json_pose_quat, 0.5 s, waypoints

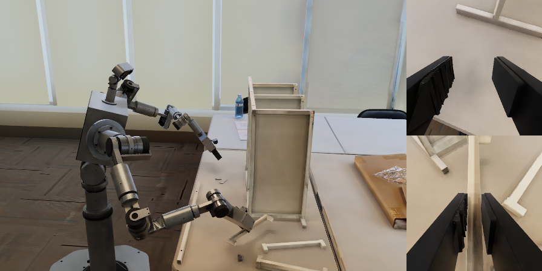R 639 -471 81, 55 38 -74, 57 -82 0, 16. L 683 247 94, 58 4 -81, 6 -100 0, 45. Base. Head -20 45. Camera 197 -1844 996, 18 92 -34, 98 -19 0
{"right": {"position": [0.639, -0.471, 0.081], "rotation": [0.109, -0.891, -0.280, -0.342], "gripper": 0.016}, "left": {"position": [0.683, 0.247, 0.094], "rotation": [0.009, -0.951, -0.029, -0.306], "gripper": 0.045}, "base": [0.000, 0.000, 0.000], "head": [-0.349, 0.785]}

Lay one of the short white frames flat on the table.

{"right": {"position": [0.547, -0.387, 0.075], "rotation": [0.175, -0.818, -0.449, -0.313], "gripper": 0.000}, "left": {"position": [0.684, 0.247, 0.095]}, "base": [0.000, 0.000, -0.003], "head": [-0.346, 0.783]}
